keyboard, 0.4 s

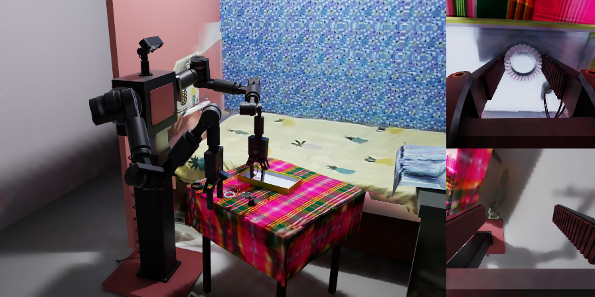R -29 710 1335, 2 100 0, -35 0 -94, 86. L 171 828 1827, 0 100 -1, -85 0 53, 52. Camera 847, 0 34 94, 100 0 0

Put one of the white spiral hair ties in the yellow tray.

L> d1 f2 x5
